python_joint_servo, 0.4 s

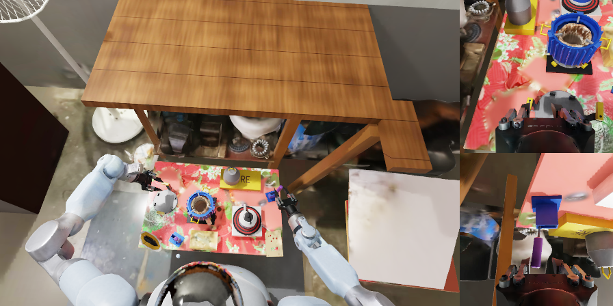R joints -57 35 -13 90 -129 -9 -6, 517 -269 123, 85 30 -42, -33 94 1, 39. L joints 15 -37 31 -64 -12 -2 65, 494 301 113, 6 -50 -86, -100 -7 -3, 39. Camera 75 -31 1362, 45 1 -89, 6 -100 2
right.servo_j([-1.003, 0.613, -0.232, 1.574, -2.251, -0.151, -0.110])
right.gripper.move(0.039)
left.servo_j([0.264, -0.638, 0.538, -1.121, -0.218, -0.031, 1.132])
left.gripper.move(0.039)

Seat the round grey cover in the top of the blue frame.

right.gripper.move(0.040)
left.servo_j([0.098, -0.864, 0.606, -0.703, -0.129, -0.344, 1.323])
left.gripper.move(0.040)
